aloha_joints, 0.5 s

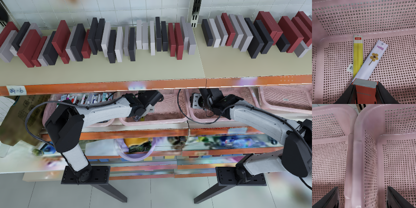R joints 36 78 53 -23 12 32, 321 -160 144, 65 21 -73, 8 -97 -22, 47. L joints -51 99 68 -30 -32 -42, 323 91 112, 67 1 -74, -1 -100 -3, 20. Camera -178 20 867, 55 1 -84, 1 -100 -1
[-0.896, 1.722, 1.180, -0.527, -0.562, -0.729, 0.20, 0.634, 1.363, 0.918, -0.395, 0.216, 0.554, 0.48]

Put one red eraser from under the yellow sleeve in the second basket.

[-0.904, 1.989, 1.306, -0.448, -0.503, -0.786, 0.13, 0.634, 1.363, 0.918, -0.395, 0.216, 0.554, 0.47]
